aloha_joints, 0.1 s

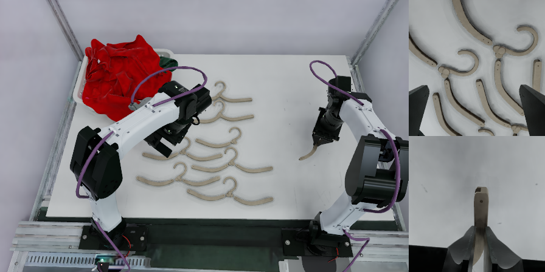R joints -6 97 70 -50 3 17, 317 -342 71, 20 -7 -98, -40 -92 -1, 11. L joints -40 103 91 -85 -26 -105, 271 140 137, 18 40 -90, 90 -44 -2, 91. Camera -156 15 947, 48 2 -87, 3 -100 -1
[-0.691, 1.804, 1.597, -1.478, -0.448, -1.833, 0.99, -0.112, 1.690, 1.227, -0.880, 0.051, 0.290, 0.12]

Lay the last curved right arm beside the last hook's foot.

[-0.647, 1.617, 1.488, -1.476, -0.449, -1.696, 1.00, 0.027, 1.667, 1.251, -0.959, 0.146, 0.701, 0.00]
